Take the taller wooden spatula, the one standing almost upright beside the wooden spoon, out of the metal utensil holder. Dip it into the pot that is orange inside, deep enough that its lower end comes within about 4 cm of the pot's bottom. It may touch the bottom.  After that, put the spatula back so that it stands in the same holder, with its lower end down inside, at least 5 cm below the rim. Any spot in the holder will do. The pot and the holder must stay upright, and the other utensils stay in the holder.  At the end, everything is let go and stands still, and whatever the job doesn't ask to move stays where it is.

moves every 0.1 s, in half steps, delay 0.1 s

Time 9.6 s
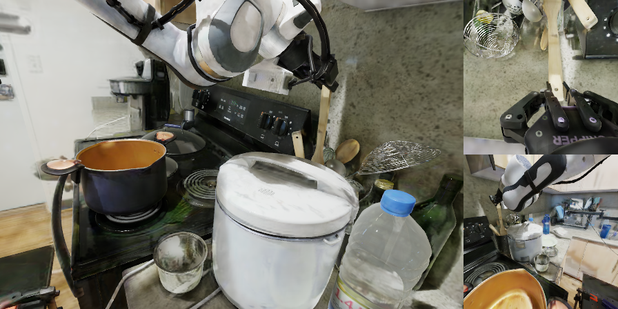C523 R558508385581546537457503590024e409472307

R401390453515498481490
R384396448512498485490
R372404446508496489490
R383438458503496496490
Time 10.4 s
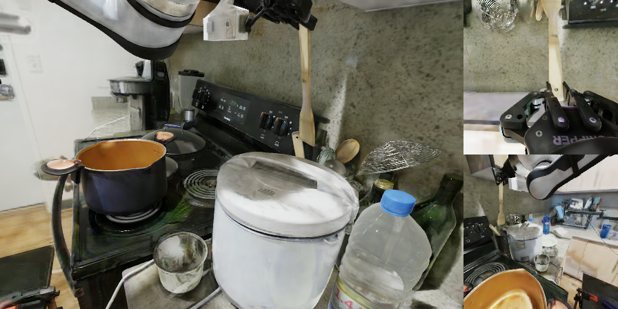C523 R536481377585530543455498589024e389463294

R460514492491496505490
R459510490491496505490
R459508490490496503490
R465508489490498503490
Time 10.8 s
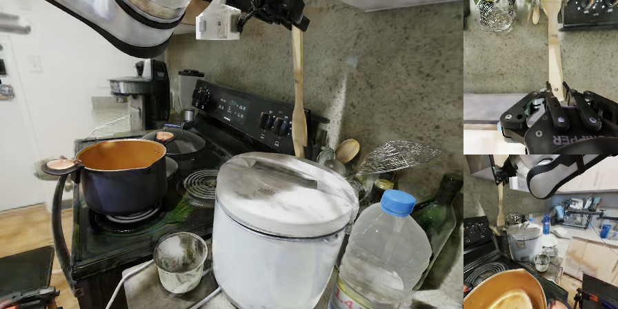C523 R533482377584531544454497589024e387462292

R469508489492498502490
R475510491492500502490
R477510492492500502490
R477510492492500502490
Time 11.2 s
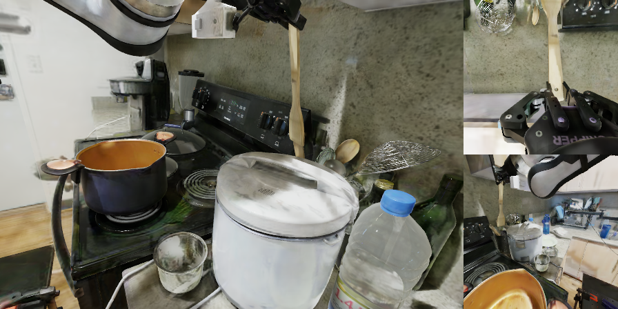C523 R532482377584531545454497589025e386462291

R479508491492500502490
R482506491492498502490
R485504492494498501490
R491502496
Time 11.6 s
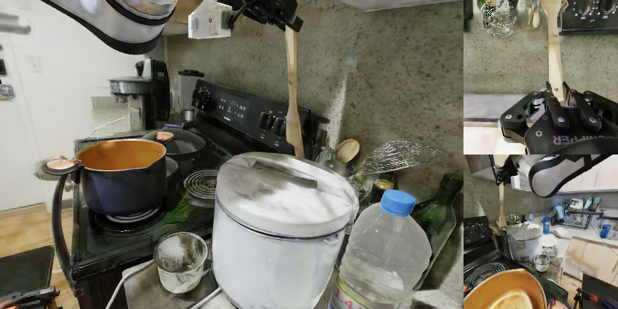C523 R530482376584533544454500589025e384462290

R496502500
hold
R505502504
R506500503
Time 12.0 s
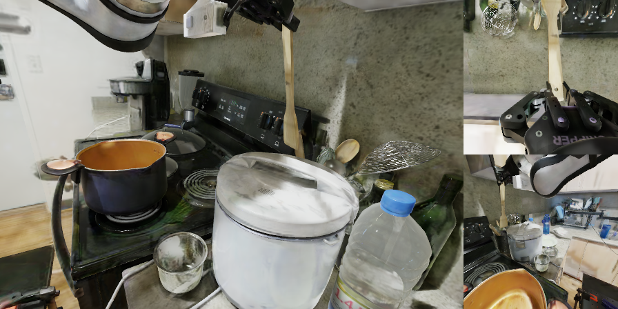C523 R528483376583534544453500588025e383462289

R507498501
R507498501
R507498501
R505498502
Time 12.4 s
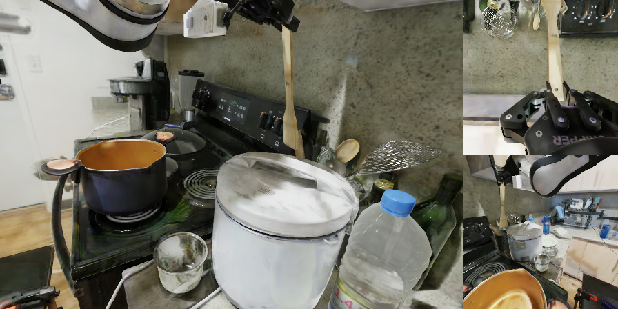C523 R528483376583534544453500588025e383462288

R505498502
R505498504
R505498504
R505498504
R505498504
R504498503
R504498503
hold
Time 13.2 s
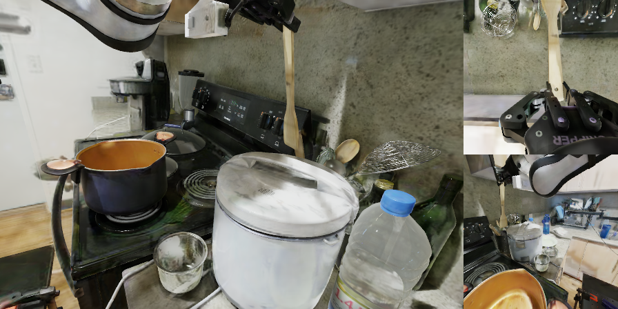C523 R529483376583534544453500588025e383462289

hold
hold
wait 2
R470496507497496504490
R441494513496490509490
